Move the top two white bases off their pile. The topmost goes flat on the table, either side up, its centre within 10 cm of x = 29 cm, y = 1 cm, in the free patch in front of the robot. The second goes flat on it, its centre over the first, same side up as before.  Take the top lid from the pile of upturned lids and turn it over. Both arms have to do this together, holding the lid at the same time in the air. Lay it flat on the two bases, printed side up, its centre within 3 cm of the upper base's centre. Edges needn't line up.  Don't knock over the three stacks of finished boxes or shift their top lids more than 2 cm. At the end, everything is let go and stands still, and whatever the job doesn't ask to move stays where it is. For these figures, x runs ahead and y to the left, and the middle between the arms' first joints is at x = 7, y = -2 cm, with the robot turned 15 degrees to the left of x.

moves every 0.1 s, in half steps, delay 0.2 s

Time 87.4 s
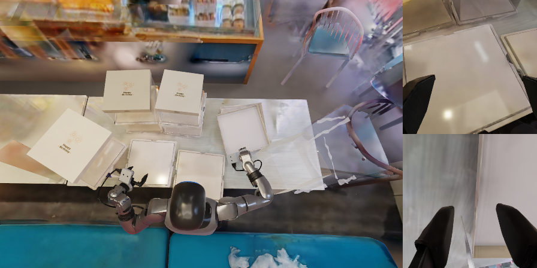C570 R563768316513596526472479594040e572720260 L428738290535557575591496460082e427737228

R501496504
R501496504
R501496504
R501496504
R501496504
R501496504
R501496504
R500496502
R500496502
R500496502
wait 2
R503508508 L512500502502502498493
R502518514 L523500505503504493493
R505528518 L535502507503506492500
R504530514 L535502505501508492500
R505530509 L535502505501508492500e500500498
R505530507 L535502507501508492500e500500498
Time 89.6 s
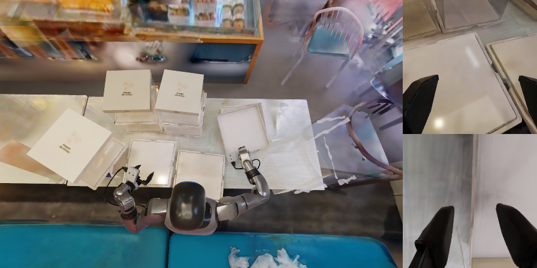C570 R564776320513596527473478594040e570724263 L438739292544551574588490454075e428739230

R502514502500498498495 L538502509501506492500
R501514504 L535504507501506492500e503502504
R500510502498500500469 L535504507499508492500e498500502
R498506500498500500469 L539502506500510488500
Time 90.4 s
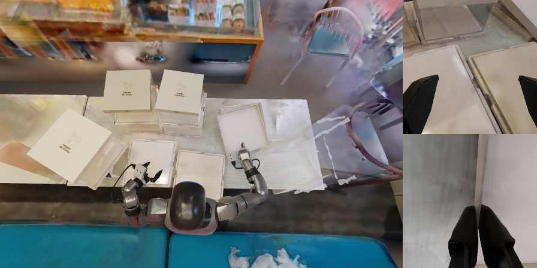C570 R565778321513595527473477593002e569725264 L449739295553544572584482449075e430743234

R500500498 L538504509499508490500e503504510
R500498498 L538500509499508490500
R502486498500496500498 L536500509498506488500
R502474500502496502498 L535504507496506488500
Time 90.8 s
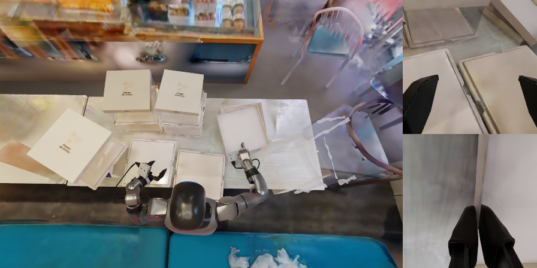C570 R565778321513595527472477593002e569725264 L454739297557542571582479446075e431744237

R502466502505494503498 L535506505497508490500e505506507
R501466504507494505498 L535504507499508492500e503502504
R500474502505494503498 L529500506499508492500
R497474505505494503498 L527498506501506492500
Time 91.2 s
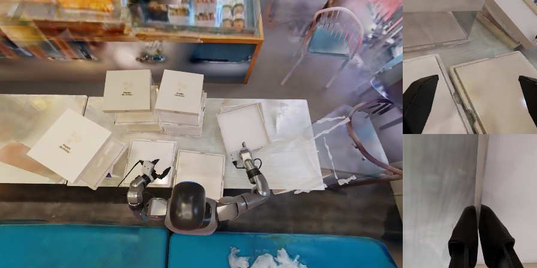C570 R566774321513595529470476592002e570723263 L459740299561540569579474445075e433746241

R499470504505494503498 L525500506499506492500
R501464506507494503498 L527502506499506492500e500500500
R501462506507494505498 L527500506499506492500e494496499
R501464504505494505498 L529498506499506490500
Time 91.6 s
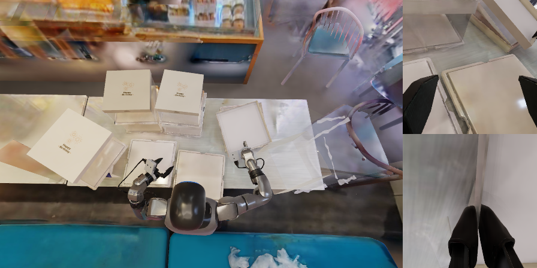C570 R566769322511594532467473590002e572720261 L462740300563538568578471444075e433747242

R501466504505496505498 L527496506501506490500
R501468504507494505498 L527498506499506492500
R501466504507494503498 L525500506499506492500e492494499
R501464504507494503498 L527500508499506492500e488492498
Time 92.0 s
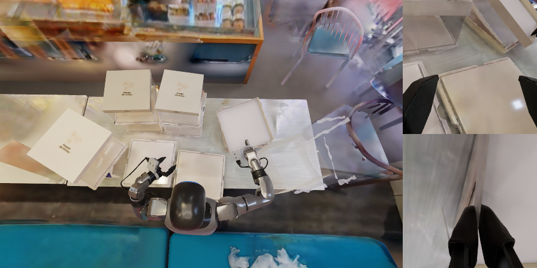C570 R567763323508593535465470589002e573717260 L466740302566535567575468443075e433746242

R499462506507494505498 L529498508499506490500
R501462506507494505498 L530494510501504490500
R501464506507494505498 L527496506499504492500
R503464506507496505498 L525498506499506492500e492494501
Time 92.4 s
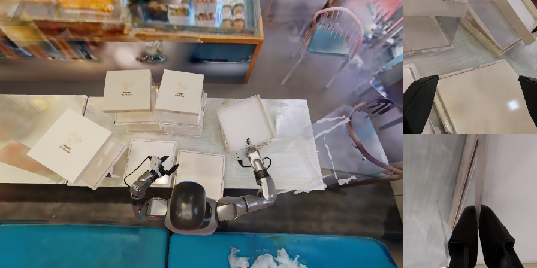C570 R567758323505592538462466586002e574713259 L470740303568533565573465442075e432746243

R503462504507496505498 L527500506499506492500e490492501
R503462504507494505498 L527498508499506490500
R503462504507494505498 L529494508500504488500
R503462504507494505498 L527496508499504490500
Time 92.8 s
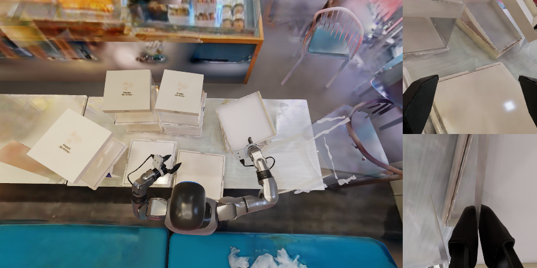C570 R567752324502591541460463584002e574710258 L473741305570532564571462441075e432746244

R503462504507496505498 L525498508499504492500
R501462504507496505498 L527498508499506492500
R501462504507494505498 L530498510499506490500
R502460502509494505498 L528498512499504492500
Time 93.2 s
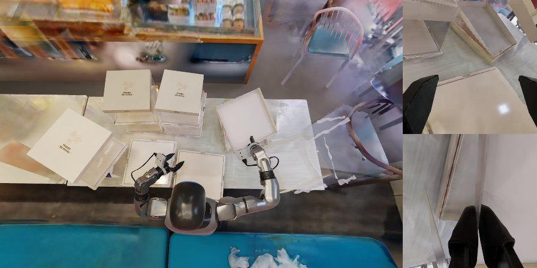C570 R568746324499590544458460581002e575707257 L477740306573529562568458440075e434747247

R502460502509494505498 L528498512499504492500
R500462502509494505498 L528498510499504492500
R498470498507494505498 L530498512499504490500
R499474494508496503498 L532498514499504490500e511504519
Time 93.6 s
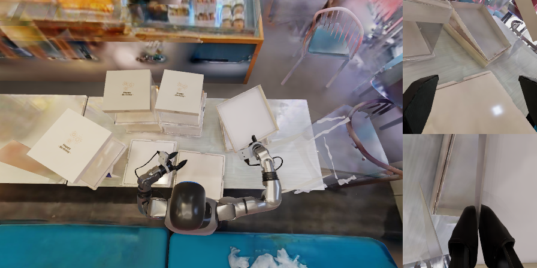C570 R568741324496588547455456578002e575704255 L481741309575527561565454440075e436748249

R497480492508496503498 L535498517499504490500e511504521
R493480495508496503498 L535496515499506490500
R492482501507496505498 L537496515499506490500
R494486503505498505498 L537496515497504490500
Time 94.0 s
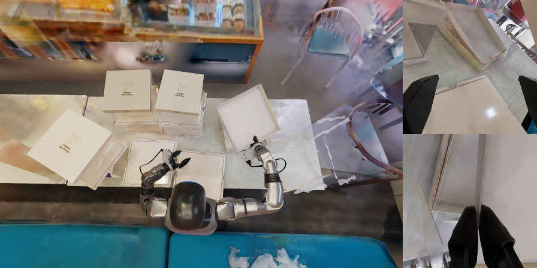C570 R569738322495587549453454576002e575701253 L485741311577524560562450440075e438749252

R497492505e498490498 L537496517497504490500
R499494504 L535496515497504490500
L533496516499504490500
R504504497 L535496515499504490500
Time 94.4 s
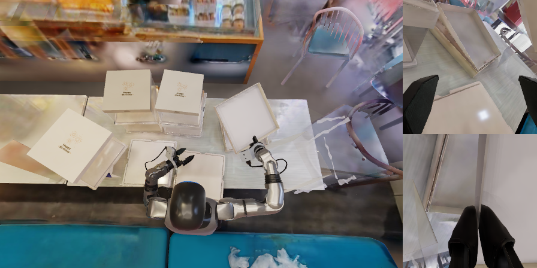C570 R567736323493585551452452573002e574699252 L490741314579521558559445441075e442750256

L537492517499506490500
L537492515499506490500
L536486511498506488500
L536480509496506486500
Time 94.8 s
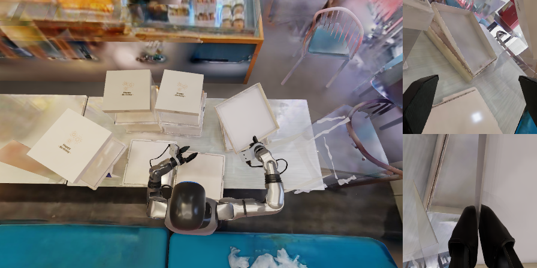C570 R568737322493586551453452574002e574698252 L495741318580518557555440442075e445751259

L533476507496506486500
L535474505496506486500
L535474505498506488500
L537472505499506490500
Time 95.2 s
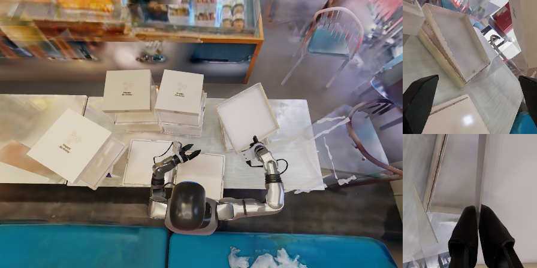C570 R568736322493586551453452574002e574698252 L499739320581515556551435444075e449751262

L537470505499506490500
L539470502499508490500
L539470502499508490500
L539470502499508490500
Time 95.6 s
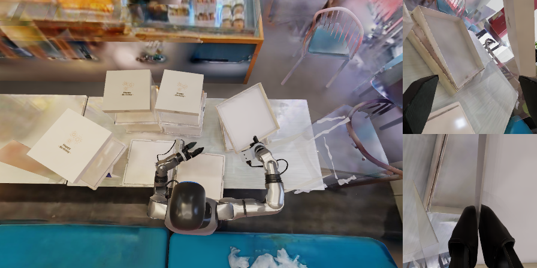C570 R568736322493586551454452574002e574698252 L503736322582512555547431445075e453750265

L539470502499506490500
L537472503499506490500
L537470503499506490500
L537468503499506492500
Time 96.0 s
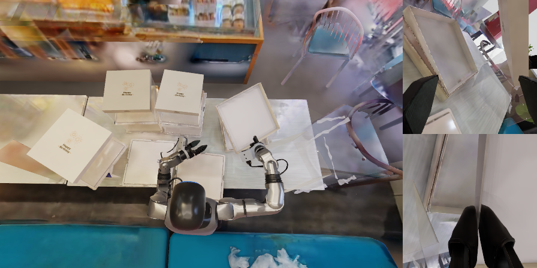C570 R568736322493586551454452574002e574698252 L508734324583510555544427447075e457749268

L539466502499506490500
L539466502499506490500
L537468503499506490500
L536468501501506492500
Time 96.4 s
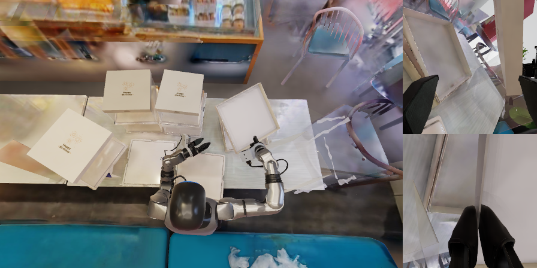C570 R568736322493586551454452574002e574698252 L512730326584508554540424449075e461748270

L536470501501506492500
L535470501501506492500
L532472499501506494500
L530474500501504494500
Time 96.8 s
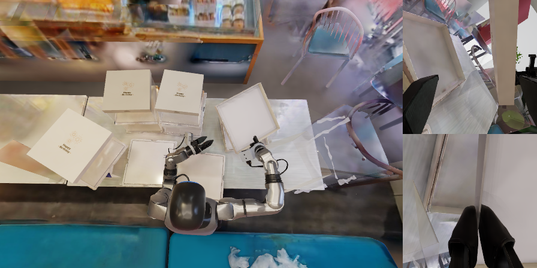C570 R568736322493586551454452574002e574698252 L516728328584506554537421451075e464747272

L528474498501504494500
L524476497503506495500
L523476495503506495500
L523474495503506493500
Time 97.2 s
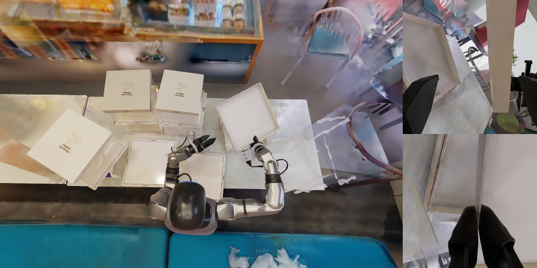C570 R568736322493586551454452574002e574698252 L518726329584505554535419453075e466746273

L525474494503504493500
L523474495503504493500
L523476495503504495500
L521476495503506495500
